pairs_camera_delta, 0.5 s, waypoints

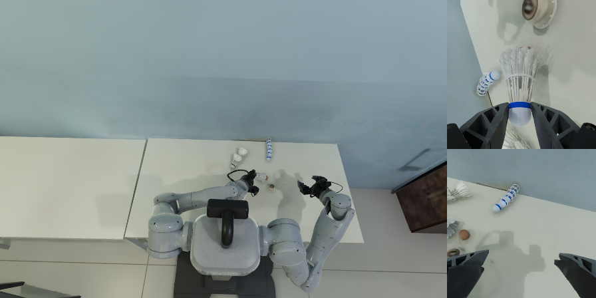R 431 164 1216, -26 -36 90, 95 -27 17, 79. L 166 147 1300, 46 -22 86, -41 80 43, 22. Camera 1245, 2 -52 -85

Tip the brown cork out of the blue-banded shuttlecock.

L: position x=+15 y=-12 z=-18 rotation rx=+9.0 ry=-7.8 rz=+12.2 grip=-11
